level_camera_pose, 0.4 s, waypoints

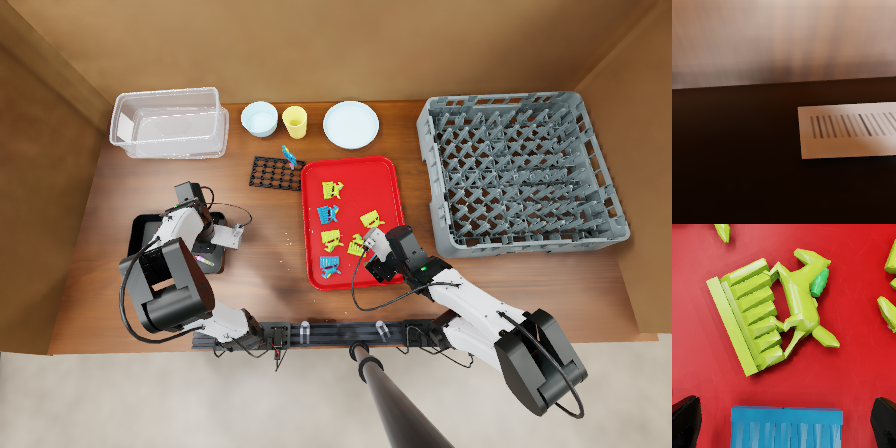R 115 862 186, -40 85 35, 65 -1 76, 77. L -379 874 228, -29 96 -1, -2 -2 -100, 27. Camera 895, 0 95 31, 100 0 0
R529716297460585535565499576077 L405719307471596499498498400027

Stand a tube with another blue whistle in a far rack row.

R531720294464587532566500575078 L405719307472596499498498400028
